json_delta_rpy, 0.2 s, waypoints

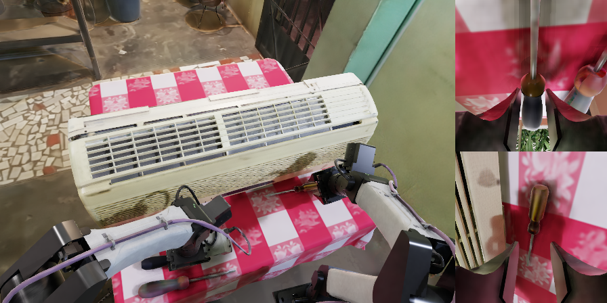R 280 -409 79, 48 -23 -85, -88 -17 -45, 38. L 169 33 26, -1 5 -100, -100 -2 1, 29. Camera -20 15 777, 54 -22 -81, -23 -97 11

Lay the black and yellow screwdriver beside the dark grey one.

{"right": {"position": {"x": 1.5, "y": -9.8, "z": -6.0}, "rotation": {"roll": 1.9, "pitch": 1.2, "yaw": -4.2}, "grip": 0.43}, "left": {"grip": 0.00}}
